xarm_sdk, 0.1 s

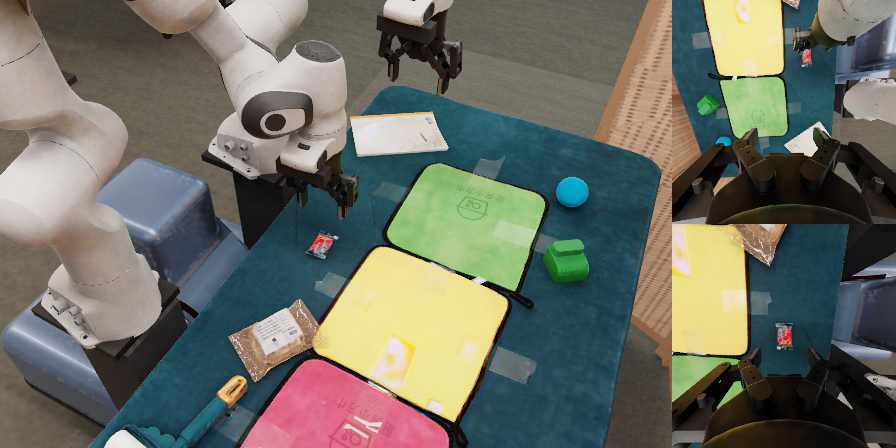R 239 72 109, 1 0 -100, -100 -6 -1, 72. L 336 249 310, 1 3 -100, -100 4 -1, 85. Camera 653 -623 904, -34 61 -72, 87 48 0
right.set_servo_cartesian([239.0, 72.2, 108.6, -179.7, -0.2, -86.8])
right.set_gripper_position(723)
left.set_servo_cartesian([336.2, 249.2, 310.0, -179.7, 1.6, -92.2])
left.set_gripper_position(850)

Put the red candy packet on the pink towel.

right.set_servo_cartesian([239.2, 68.3, 79.2, -179.8, -0.2, -86.8])
right.set_gripper_position(726)
